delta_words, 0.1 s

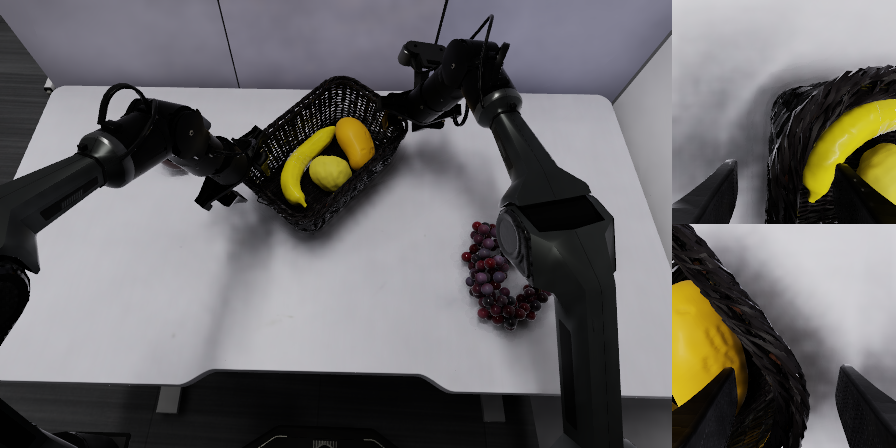R 118 608 528, -29 90 32, 96 26 12, 51. L -141 603 396, 21 95 25, 62 -33 72, 50. Camera 693, 0 88 47, 100 0 0

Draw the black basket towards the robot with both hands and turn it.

R right 1 away 2 tipaway 1 cw 1 close 1 L right 1 down 5 near 1 tipnear 1 open 1
